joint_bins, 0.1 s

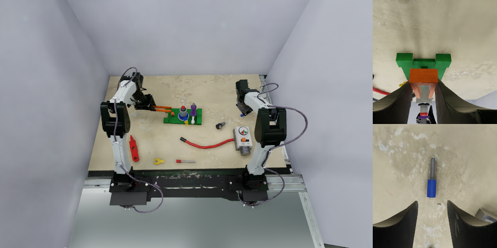R joints 3 111 79 -40 32 61, 414 -348 69, 29 -51 -81, -89 -45 -3, 39. L joints -4 127 109 -70 13 -90, 433 203 84, 1 -23 -97, 100 -6 2, 30. Camera -163 8 966, 48 0 -88, -1 -100 -1

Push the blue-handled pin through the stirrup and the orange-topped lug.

128 130 128 129 128 129 114 128 128 128 128 128 128 48
